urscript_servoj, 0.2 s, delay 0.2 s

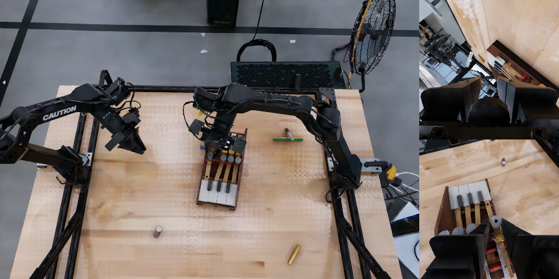R joints -17 125 109 -65 -33 -83, 52 1 122, -47 28 -84, 39 92 8, 20. L joints 51 74 42 -55 62 37, 47 218 155, -55 -70 -46, 73 -12 -68, 19. Camera -321 20 1040, 42 -1 -91, 1 -100 2
servoj([-0.2963, 2.1893, 1.8995, -1.1367, -0.5728, -1.4572]) # right
rq_move(192) # right
servoj([0.8940, 1.2915, 0.7257, -0.9683, 1.0842, 0.6524]) # left
rq_move(193) # left

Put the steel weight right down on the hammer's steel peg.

servoj([-0.2963, 2.1891, 1.8890, -1.1253, -0.5728, -1.4577]) # right
rq_move(255) # right
rq_move(198) # left
